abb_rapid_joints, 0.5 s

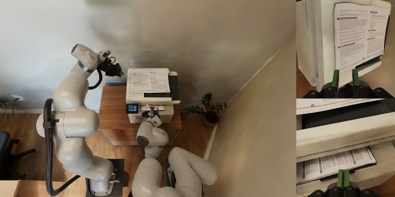R joints -28 -52 88 -173 5 184 76, 384 -75 294, 79 -18 -59, -23 -97 0, 5. L joints -15 7 19 -109 -46 110 19, 598 152 445, 6 -64 -77, 7 -76 64, 26. Camera -85 -31 1348, 48 -1 -88, 0 -100 1
T_ROB_R: MoveAbsJ [-27.5,-52.2,87.7,-172.7,5.2,184.4,76.1], vmax, fine, tool0;
T_ROB_R: g_MoveTo 4.7;
T_ROB_L: MoveAbsJ [-15.0,7.5,19.1,-109.0,-45.6,109.8,19.1], vmax, fine, tool0;
T_ROB_L: g_MoveTo 25.8;

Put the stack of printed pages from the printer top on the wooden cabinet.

T_ROB_R: MoveAbsJ [-30.4,-67.0,104.3,-170.5,10.0,185.0,89.6], vmax, fine, tool0;
T_ROB_R: g_MoveTo 0.2;
T_ROB_L: MoveAbsJ [-15.0,8.0,19.3,-108.6,-45.9,109.5,19.5], vmax, fine, tool0;
T_ROB_L: g_MoveTo 25.4;
